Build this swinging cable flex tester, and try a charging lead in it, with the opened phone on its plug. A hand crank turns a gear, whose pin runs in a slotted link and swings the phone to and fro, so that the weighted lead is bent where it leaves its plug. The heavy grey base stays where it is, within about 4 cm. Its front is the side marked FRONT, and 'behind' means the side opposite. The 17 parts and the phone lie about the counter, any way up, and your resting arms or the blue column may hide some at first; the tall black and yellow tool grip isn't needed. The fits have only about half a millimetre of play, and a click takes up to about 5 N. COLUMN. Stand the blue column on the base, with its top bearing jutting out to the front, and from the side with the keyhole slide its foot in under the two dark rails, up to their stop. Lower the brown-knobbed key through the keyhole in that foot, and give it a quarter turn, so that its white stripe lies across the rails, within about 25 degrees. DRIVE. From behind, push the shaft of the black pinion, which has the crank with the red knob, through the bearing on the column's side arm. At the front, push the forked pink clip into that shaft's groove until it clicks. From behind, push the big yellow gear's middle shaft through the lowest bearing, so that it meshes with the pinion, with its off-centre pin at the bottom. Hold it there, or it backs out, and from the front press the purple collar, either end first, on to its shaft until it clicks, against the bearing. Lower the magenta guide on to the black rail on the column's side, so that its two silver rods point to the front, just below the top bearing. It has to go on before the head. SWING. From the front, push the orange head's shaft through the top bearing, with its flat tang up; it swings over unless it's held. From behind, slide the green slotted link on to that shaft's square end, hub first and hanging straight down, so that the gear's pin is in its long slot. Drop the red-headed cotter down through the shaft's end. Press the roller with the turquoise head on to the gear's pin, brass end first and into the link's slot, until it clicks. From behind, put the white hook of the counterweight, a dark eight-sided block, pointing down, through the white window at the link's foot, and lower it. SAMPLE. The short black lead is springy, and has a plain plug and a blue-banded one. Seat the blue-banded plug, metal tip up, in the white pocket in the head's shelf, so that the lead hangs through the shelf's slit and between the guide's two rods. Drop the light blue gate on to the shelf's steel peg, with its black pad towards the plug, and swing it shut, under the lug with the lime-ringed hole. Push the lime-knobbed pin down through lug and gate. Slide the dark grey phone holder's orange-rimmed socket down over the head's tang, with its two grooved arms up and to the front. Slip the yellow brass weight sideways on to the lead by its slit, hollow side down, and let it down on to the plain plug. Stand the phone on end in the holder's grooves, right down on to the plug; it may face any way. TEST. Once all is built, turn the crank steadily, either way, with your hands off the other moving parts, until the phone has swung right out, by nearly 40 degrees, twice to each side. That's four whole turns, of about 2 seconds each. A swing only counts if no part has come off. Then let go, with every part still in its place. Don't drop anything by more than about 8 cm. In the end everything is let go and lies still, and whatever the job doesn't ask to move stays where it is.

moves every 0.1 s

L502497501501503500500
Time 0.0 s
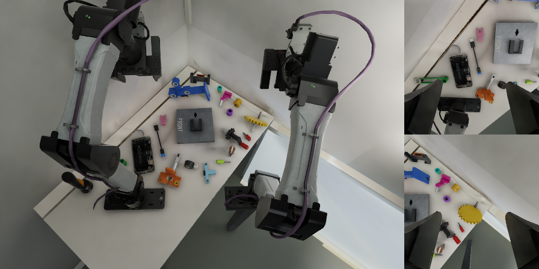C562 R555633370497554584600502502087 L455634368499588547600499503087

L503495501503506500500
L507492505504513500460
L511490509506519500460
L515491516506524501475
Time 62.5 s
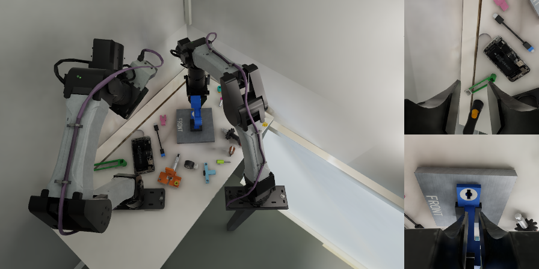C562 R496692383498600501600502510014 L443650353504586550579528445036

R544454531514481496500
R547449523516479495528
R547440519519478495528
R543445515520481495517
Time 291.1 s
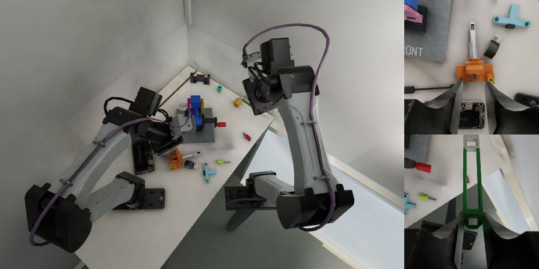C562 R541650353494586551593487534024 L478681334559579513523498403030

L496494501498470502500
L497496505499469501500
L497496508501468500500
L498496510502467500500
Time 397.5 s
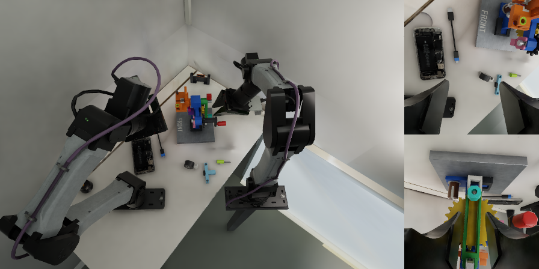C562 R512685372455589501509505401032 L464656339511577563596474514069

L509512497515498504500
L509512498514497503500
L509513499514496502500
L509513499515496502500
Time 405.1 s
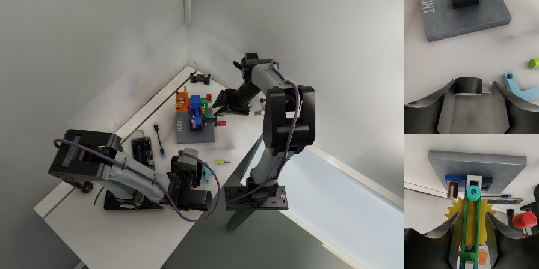C562 R512685372455589500509505401032 L490703330522538590597499476048

L500485500
L500474500
L503465499
L503472499
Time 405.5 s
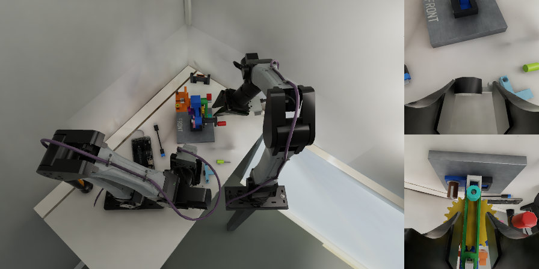C562 R512685372455589500509505401032 L491696330523537590597497476048

L500483500
L497494501
L499495500
L502495500
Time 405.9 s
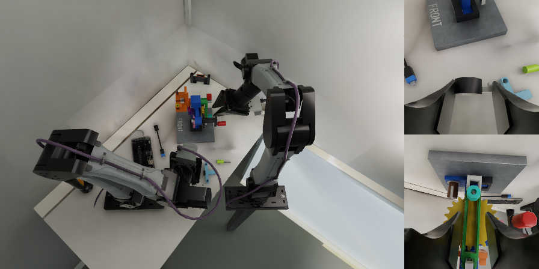C562 R512685372455589500509505401032 L490695330522538590597500476048

L503495499
L504495499
L503495499
L502497499
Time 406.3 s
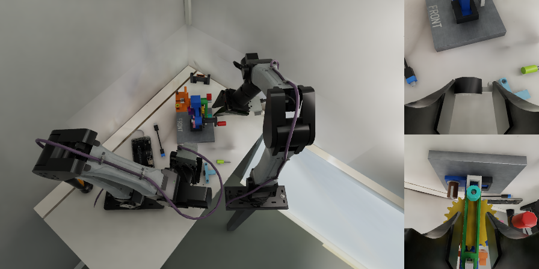C562 R512685372455589500509505401032 L490694330522538590597500476048

hold
hold
hold
L501499500500502502490
L501499500500504505490
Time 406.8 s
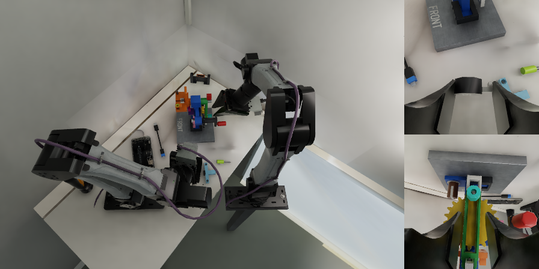C562 R512685372455589500509505401032 L490693330522538590597500476048

L501498499500508511490
L501498499500511517490
L501499498499514521490
L502499497499516523490
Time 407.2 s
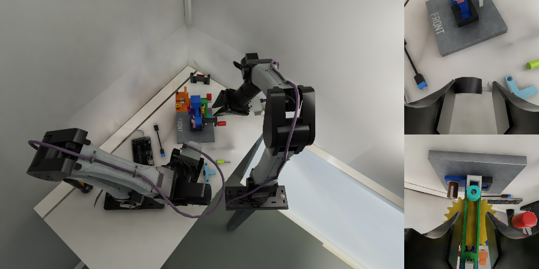C562 R512685372455589500509505401032 L489692330524541588594515468048

L503500496498518524490
L503500495498519525490
L503501495497519525490
L503501495497520525490
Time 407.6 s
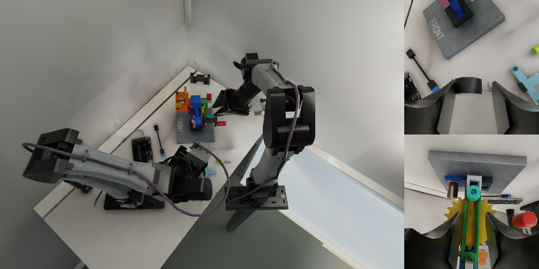C562 R512685372455589500509505401032 L489691330527548584582534454048

L501502495496520525490
L500502494496520525490
L500502494495520525490
L499503494495521525490
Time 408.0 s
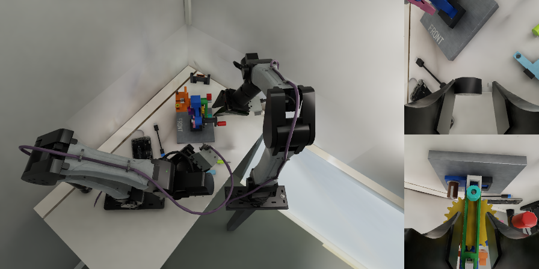C562 R512685372455589500509505401032 L488690329528557578565549441048

L498504494495521525490
L498505493494521526490
L498505493493521525490
L499506493493521525490
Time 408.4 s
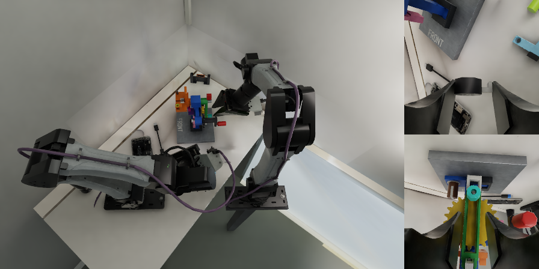C562 R512685372455589500509505401032 L487690329526566570543557430048

L497509492493522525490
L497510492492522526490
L496510492492522525490
L497509492491522525490
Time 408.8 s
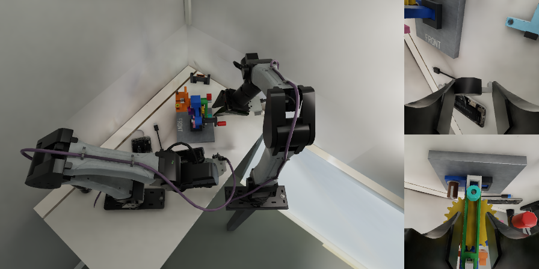C562 R512685372455589500509505401032 L486690328522575562517560422048

L497510491491523524490
L496510491490523524490
L496511491490523523490
L495512491490523523490
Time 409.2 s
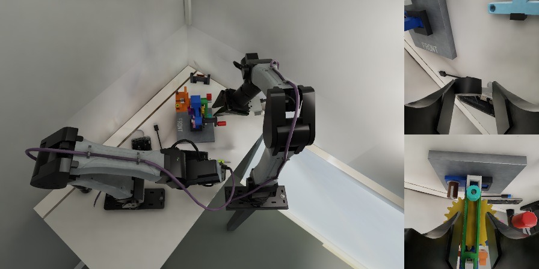C562 R512685372455589500509505401032 L485692327516583554491555417048

L495513490489523523490
L495513490489523523490
L495513490489524523490
L495514490489524522490
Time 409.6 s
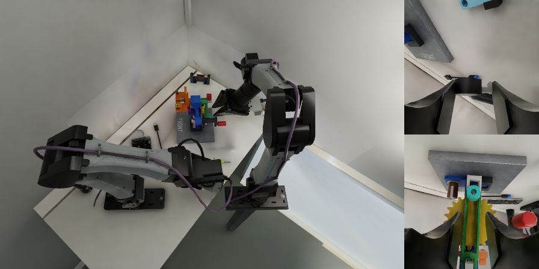C562 R512685372455589500509505401032 L484694325508589545465545418048

L494515490489524522490
L494515489489524522490
L494516489489524522490
L494516489489525522490
